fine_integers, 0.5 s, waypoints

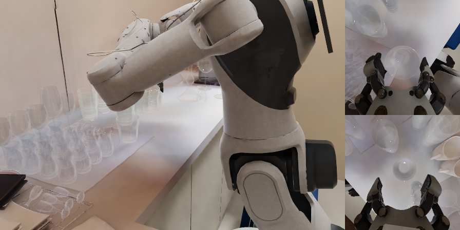R 497 -254 170, 29 46 -84, 84 -54 0, 108. L 371 -60 176, 21 -45 -87, -90 -44 1, 94. Camera -185 946 509, 39 -85 -35, -91 -41 -1
49665,-25377,16978,-24365,-13362,-7077,10763,37115,-5978,17611,23743,-14724,6165,9355

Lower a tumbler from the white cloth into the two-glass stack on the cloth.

44416,-30620,25136,-22948,-13506,-8428,10894,47301,-10082,22861,25599,-12331,6917,6338
